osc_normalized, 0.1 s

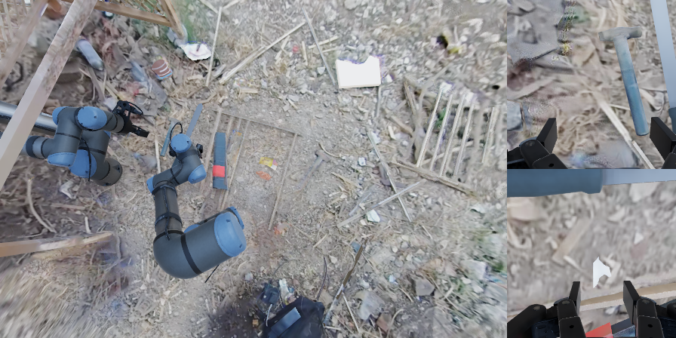R 294 -79 60, 0 0 -100, 99 17 0, 43. L 267 200 183, 26 2 -97, 8 -100 0, 88. Camera 187 -471 1294, 18 11 -98, 53 -85 0

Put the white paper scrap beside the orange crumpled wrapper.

[0.001, 0.009, -0.032, -0.002, 0.004, 0.083, 0.01, 0.000, 0.000, 0.000, 0.000, 0.000, 0.000, -0.99]
